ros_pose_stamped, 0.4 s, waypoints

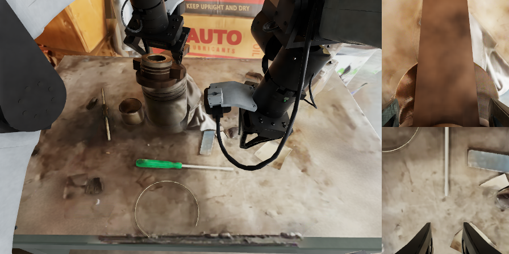R 252 -151 129, 1 22 -98, 100 -8 -1, 28. L 456 8 172, 28 -10 -96, -34 -94 0, 77. Camera 1 -37 463, 64 -3 -77, -3 -100 1
right_pose: {position: {x: 0.2515, y: -0.1512, z: 0.1286}, orientation: {x: -0.729, y: -0.676, z: -0.079, w: 0.078}}
right_gripper: {position: 0.0278}
left_pose: {position: {x: 0.4565, y: 0.0081, z: 0.1724}, orientation: {x: 0.974, y: -0.170, z: 0.146, w: 0.027}}
left_gripper: {position: 0.0772}

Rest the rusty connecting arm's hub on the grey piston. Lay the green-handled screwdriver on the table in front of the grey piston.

right_pose: {position: {x: 0.2510, y: -0.1508, z: 0.1291}, orientation: {x: -0.731, y: -0.674, z: -0.078, w: 0.078}}
left_pose: {position: {x: 0.4080, y: 0.0617, z: 0.2584}, orientation: {x: 0.963, y: -0.169, z: 0.206, w: 0.036}}
left_gripper: {position: 0.0776}
